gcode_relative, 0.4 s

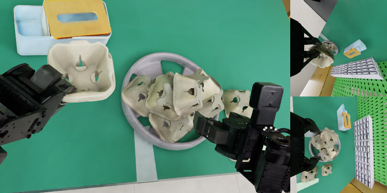R 406 -232 219, 71 -1 -70, -2 -100 0, 84. L 402 117 336, 42 -55 -72, 59 -44 68, 22. Camera 149 203 887, 39 -35 -85, -13 -93 33

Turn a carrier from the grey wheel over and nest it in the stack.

T1 G91 G1 X36.5 Y-8.7 Z-0.7 A24.6 B-2.5 C2.2 S84.0
T2 G91 G1 X24.8 Y-18.7 Z-78.2 A3.3 B0.7 C10.8 S0.0
